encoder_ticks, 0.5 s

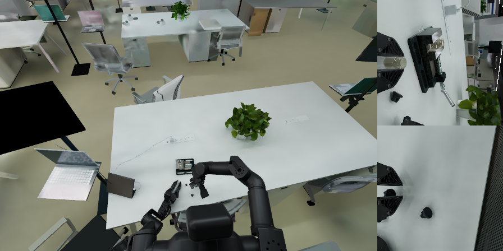R joints -94 -9 129 -75 29 -30 37, 438 2 29, 13 5 -99, -38 93 0, 18. L joints -3 33 -45 -79 27 -21 8, 472 114 15, 88 -43 -21, -44 -90 0, 21. Camera -50 78 1301, 65 -3 -76, -3 -100 2
977,1946,3520,1189,2381,1708,2469,18,2013,2419,1537,1148,2358,1811,2139,21

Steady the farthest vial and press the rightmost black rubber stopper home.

983,1916,3470,1172,2396,1685,2509,0,2013,2419,1537,1148,2358,1811,2139,0
